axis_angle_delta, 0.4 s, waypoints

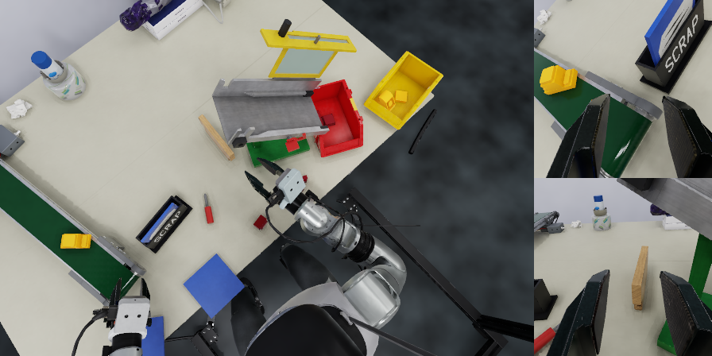R 318 -138 140, 97 22 3, 22 -97 -9, 37. L 273 202 135, 81 -35 -46, -56 -69 -46, 37. Camera 136 -33 823, 21 -16 -96, -60 -80 0

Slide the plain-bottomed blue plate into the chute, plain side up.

right position: 4.6 1.3 -4.4; rotation: -0.44 0.18 -0.88 9.9; gripper: 3.8
left position: -4.7 0.8 -1.4; rotation: 0.42 -0.86 0.29 13.5; gripper: 3.2
